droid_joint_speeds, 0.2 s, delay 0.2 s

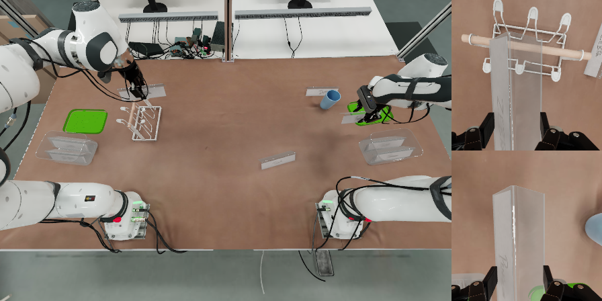R joints 13 -8 -31 -147 -4 140 -111, 424 -654 151, 0 3 -100, 99 11 1, 60. L joints -2 -9 -14 -127 -2 118 -111, 482 402 282, -1 1 -100, 99 14 -1, 60. Camera -53 22 936, 35 1 -94, -1 -100 -1

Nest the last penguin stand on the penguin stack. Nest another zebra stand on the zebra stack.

[-0.14, -0.07, -0.17, -0.02, -0.07, -0.03, -0.28, 0.77, 0.10, -0.13, 0.19, -0.13, 0.01, -0.02, 0.43, 0.78]
